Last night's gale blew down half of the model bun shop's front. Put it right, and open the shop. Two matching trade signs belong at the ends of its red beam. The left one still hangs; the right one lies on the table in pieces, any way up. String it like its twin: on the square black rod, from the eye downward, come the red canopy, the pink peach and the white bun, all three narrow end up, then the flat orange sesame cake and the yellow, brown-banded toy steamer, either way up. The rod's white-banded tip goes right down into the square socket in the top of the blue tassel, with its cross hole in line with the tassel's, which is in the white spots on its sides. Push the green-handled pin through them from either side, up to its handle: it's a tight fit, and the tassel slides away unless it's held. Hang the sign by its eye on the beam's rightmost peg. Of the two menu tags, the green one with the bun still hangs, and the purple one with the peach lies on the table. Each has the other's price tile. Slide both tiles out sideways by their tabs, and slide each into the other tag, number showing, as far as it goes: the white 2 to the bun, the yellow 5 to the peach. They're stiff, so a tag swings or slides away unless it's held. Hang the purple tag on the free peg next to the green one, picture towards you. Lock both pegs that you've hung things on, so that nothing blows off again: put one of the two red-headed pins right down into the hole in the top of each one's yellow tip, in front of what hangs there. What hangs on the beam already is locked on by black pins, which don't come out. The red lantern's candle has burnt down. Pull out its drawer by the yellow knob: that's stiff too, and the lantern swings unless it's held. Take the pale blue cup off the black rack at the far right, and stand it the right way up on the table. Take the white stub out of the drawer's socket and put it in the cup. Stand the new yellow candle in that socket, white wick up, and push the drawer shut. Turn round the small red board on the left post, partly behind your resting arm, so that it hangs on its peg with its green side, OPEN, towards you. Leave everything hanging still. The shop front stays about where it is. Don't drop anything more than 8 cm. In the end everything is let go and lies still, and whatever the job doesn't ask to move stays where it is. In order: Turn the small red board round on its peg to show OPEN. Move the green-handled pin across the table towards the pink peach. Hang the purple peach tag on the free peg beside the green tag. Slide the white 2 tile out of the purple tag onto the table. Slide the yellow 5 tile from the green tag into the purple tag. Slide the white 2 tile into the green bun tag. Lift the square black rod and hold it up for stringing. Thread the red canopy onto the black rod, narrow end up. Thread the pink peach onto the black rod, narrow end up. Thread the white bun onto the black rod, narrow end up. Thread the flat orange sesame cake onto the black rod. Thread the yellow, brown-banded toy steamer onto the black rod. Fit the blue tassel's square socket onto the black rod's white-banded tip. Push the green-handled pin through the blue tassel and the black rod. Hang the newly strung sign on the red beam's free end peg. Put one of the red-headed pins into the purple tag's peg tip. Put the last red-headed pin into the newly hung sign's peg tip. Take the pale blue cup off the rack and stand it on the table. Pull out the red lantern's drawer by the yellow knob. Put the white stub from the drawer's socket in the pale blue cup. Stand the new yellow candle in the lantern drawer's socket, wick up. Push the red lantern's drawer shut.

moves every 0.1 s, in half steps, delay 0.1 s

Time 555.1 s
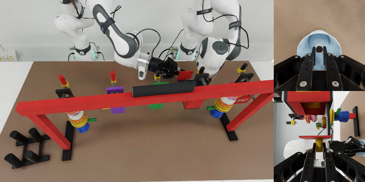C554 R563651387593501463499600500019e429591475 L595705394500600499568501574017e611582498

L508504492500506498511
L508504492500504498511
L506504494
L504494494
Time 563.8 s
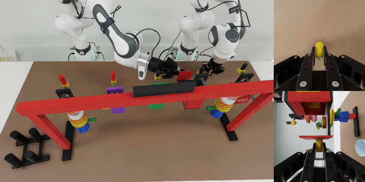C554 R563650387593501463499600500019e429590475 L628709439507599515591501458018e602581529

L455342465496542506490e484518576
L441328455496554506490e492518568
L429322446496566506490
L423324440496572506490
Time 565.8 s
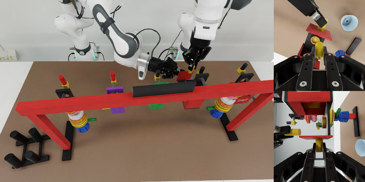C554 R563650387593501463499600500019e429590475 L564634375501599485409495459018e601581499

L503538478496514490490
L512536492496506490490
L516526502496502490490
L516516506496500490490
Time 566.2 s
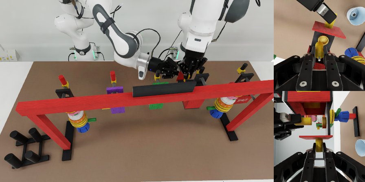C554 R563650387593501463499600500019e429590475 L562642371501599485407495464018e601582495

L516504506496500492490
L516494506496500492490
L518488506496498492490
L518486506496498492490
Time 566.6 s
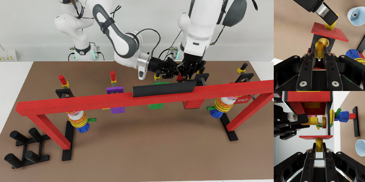C554 R563650387593501463499600500019e429590475 L562644371501599485407496465018e601583495

L518486506496498492490
L518486506496498492490
L514486508496498494490
L510486510
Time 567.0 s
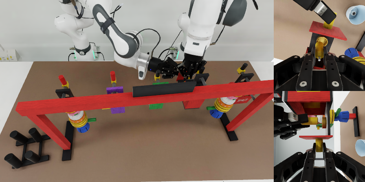C554 R563650387593501463499600500019e429590475 L563644371503599484406497465018e601582495

L508490510
L508496510
L506500508
L504504506
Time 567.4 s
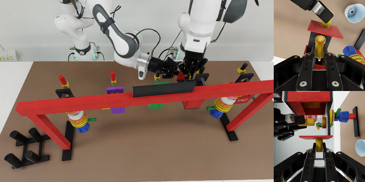C554 R563651387593501463499600500019e429590475 L564642372504598482406498465018e601582497

L500504502
hold
hold
hold
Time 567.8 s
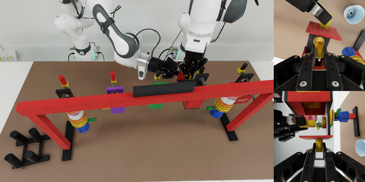C554 R563651387593501463499600500019e429590475 L564643372505598483407498464018e601582497

hold
L500502498
L500506500
L500512498
L498518498
L498518498
L498518496
L496518494
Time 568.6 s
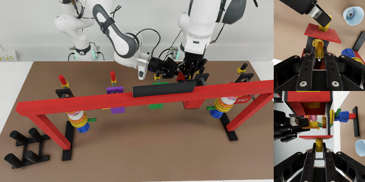C554 R563651387593501463499600500019e429590475 L564645373505599484407499464018e601582498

L496518492
L496518492
L496518492
L496518492
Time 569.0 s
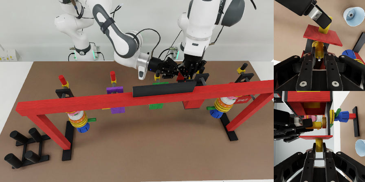C554 R563651387593501463499600500019e429590475 L564647373505599484407499464018e601582498

L496518492
L496518492
L496518494
L498518494
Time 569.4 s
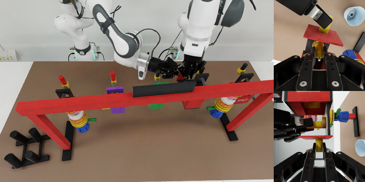C554 R563651387593501463499600500019e429590475 L564647373505599484407499464018e601582498

L498518494
L498518494
L498518494
L498518496
L500514500
L500508500
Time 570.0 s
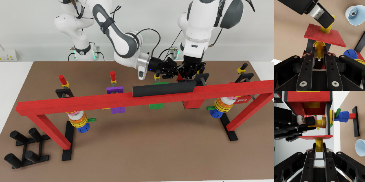C554 R563651387593501463499600500019e429590475 L564649372505598483407498464018e601582498

hold
hold
hold
L500498500502500500514
L500498500502500500514
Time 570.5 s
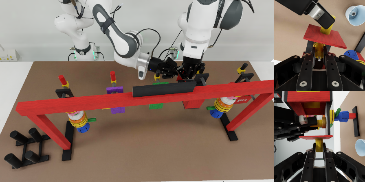C554 R563651387593501463499600500019e429590475 L564649372505598483407498464018e601582498

L500498500502500500514
L500498500502500500507
L498490498
L498484498498500500500
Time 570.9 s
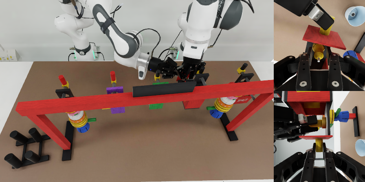C554 R563651387593501463499600500019e429590475 L564650372505598483407498464032e601582498

L498464498
L498446500
L498418498492504500500
L498398498484508498500
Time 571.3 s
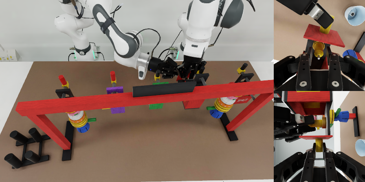C554 R563651387593501463499600500019e429590475 L564647372505598483407498464032e601582498

L500390490466518493540
L502392486452528489540
L503424478438536485540
L507460478430538480540
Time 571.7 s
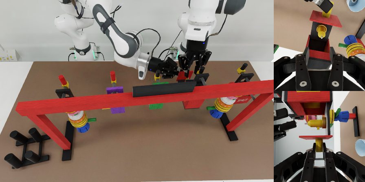C554 R563651387593501463499600500019e429590475 L564632368506594467405495470051e602581503

L508508482440534481531
L508540486452528483519
L512552484470520489507
L513550476482512496500
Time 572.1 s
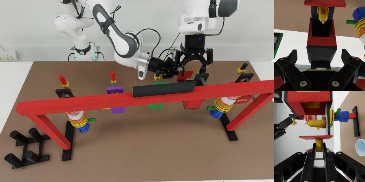C554 R563651387593501463499600500019e429590475 L564633362506580441401498486088e603580512

L511538472490506498500
L507530466492502498500
L501522464494502500500
L497520464
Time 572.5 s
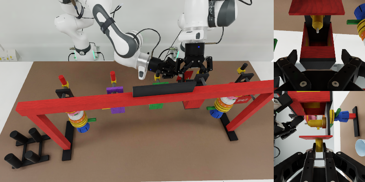C554 R563650387593501463499600500019e429590475 L566640360506578437401500489088e603580511

L497512470
L497504474
L497496478
L496494482
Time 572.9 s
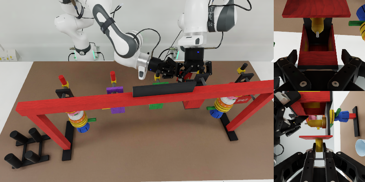C554 R563650387593501463499600500019e429590475 L566644358506578438401499490088e603580509

L496492482
L496492482
L496492482
L496492482
L496494484496500500460
L498496488498500500460
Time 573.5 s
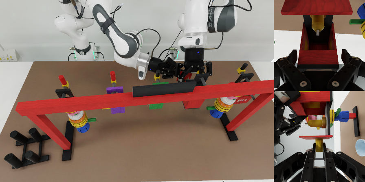C554 R563650387593501463499600500019e429590475 L566643357506577436401499490087e603580508

L496496492498500500460
L496496494500500500460
L500498496500500500460
L500498498500500500460
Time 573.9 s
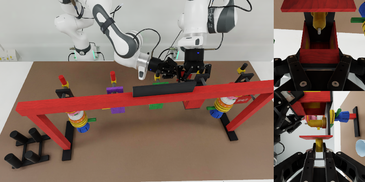C554 R563650386593501463499600500019e429590475 L565643356506576436400499490067e603580507

L500498498500500500460
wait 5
R502502504
R502502504
R502502504
R502502504
hold
R500500496
R500500486
R501498472
R503498460
R505500450
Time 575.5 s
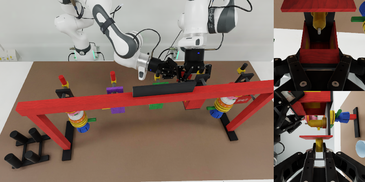C554 R563650385593501464499600499019e430591474 L566642355506576435401499490067e603580507

R503500440 L498502506
R504502432 L494504512
R502500426 L492504512
R502500426 L494504512
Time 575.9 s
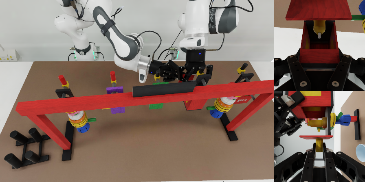C554 R564650381593500464499600498019e431593471 L566642354506576435401498489067e603580506

R504500426 L494504512
R504500428504504498490 L496504512
R506500430504504498490 L498504512
R506500434 L500502510
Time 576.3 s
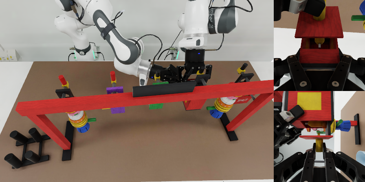C554 R564650373593500464499600498019e432596467 L566642354506576435401499490067e603580506

R506498436 L500500510
R505498442 L502500508
R505498444 L502500508
R505498452 L502500508
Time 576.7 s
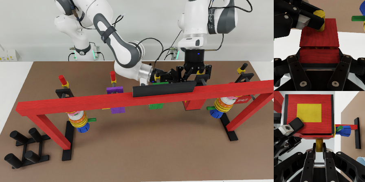C554 R565650367593500464499600497019e433599464 L565643355506576436400499490067e603580506

R503498456506502500490 L500500508
R501496458506504500490 L496500510
R499496458508504498490 L496500510
R497496458508506498490 L494500510
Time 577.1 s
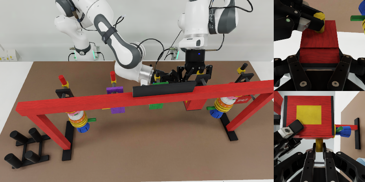C554 R566650367594500465499600497019e434600463 L566643354506576436401499490067e603580506

R497496458508506498490 L494500510
R497496458508506498490 L494500510
R497496458508506498490 L494500510
R497496458508506498490 L494500508
R497496458508506498490 L496500506
R497496458508506498490 L496500502
R497496458508506498490 L496500498
R497496458508506498490 L496500496
R497496458508506498490 L496500494
R497496462508506498490 L496500494
R497498468508506498490 L496500494
R495498476508506498490 L496500494
R494498484508506498490 L496500494
R494498488508506498490 L496500494
R492498492508506498490 L496500494
R492498492508506498490 L496500494
R492498492508506498490 L496500494
R492498492508506498490 L496500494
R492498492508506498490 L496500494
R492498492508506498490 L496500494
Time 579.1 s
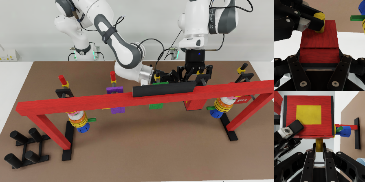C554 R566650367594500465498600497019e434600462 L566643354506576436400499490067e603580506

R492498492506506498490 L496500494
R492496494506506498490 L496500494
R494496494504504498490 L496498496
R494496494 L498498496
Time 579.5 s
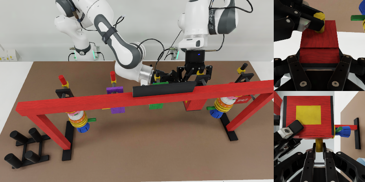C554 R566651366593501464499600498019e434600463 L566643354506576436400500491067e603580506

R494494494 L498498498
R494496496 L498498498
R494496496
R496496496
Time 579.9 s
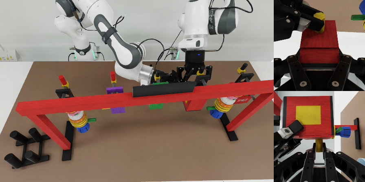C554 R566650366593500463499600499019e434600463 L566643354506576436400500491067e603580505

R496496498
R496498498
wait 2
R498498500502500500518
R498498500502500500518
